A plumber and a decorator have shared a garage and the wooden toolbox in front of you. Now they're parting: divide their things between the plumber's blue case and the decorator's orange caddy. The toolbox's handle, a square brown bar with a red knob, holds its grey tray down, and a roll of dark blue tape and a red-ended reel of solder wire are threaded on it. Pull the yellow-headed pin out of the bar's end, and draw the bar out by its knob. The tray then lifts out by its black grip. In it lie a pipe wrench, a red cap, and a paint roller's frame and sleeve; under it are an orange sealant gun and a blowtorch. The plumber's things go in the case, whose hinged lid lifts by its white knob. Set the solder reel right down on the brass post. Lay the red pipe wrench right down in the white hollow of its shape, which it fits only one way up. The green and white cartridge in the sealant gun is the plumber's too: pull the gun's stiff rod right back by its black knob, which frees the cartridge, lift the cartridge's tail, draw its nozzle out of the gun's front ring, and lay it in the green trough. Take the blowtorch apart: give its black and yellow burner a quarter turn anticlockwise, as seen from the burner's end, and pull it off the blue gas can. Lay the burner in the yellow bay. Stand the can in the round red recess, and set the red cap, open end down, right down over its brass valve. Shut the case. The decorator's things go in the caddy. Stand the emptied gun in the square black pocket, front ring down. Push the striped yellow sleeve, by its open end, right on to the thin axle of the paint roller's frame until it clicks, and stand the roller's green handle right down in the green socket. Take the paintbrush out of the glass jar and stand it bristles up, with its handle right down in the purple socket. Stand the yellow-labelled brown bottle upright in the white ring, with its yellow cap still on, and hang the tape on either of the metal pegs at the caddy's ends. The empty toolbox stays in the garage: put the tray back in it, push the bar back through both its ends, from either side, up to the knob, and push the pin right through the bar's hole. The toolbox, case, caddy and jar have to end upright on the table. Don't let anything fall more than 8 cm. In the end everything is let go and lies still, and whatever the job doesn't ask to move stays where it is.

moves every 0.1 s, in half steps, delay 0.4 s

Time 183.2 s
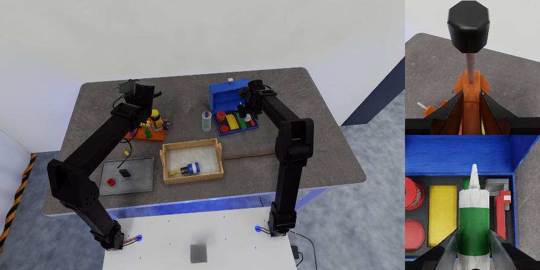C557 R553702415490589544597499524032 L434655403463548580589494545017

R496498506 L461558511475462492490
R496498506 L467556505476466494490
R496498504 L476546498480474496490
L481540492486484499490
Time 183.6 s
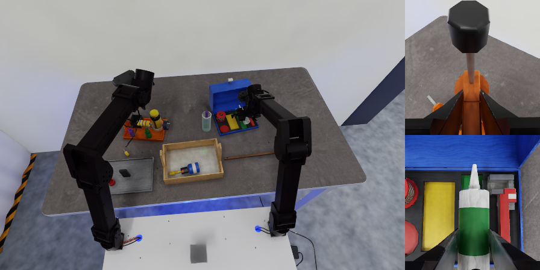C557 R553706415490589544597499525032 L425660410451559564576493565017

L487534491490490501490
L490532495494492501490
L492532497492494503490
L492528497492496503490
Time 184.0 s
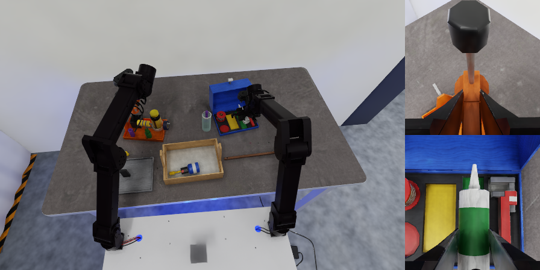C557 R553706415488589544597500526032 L421668413445568549563496577017

L492526497494496503490
L492524495494496501490
L494526498494496501490
L494522498494496503490
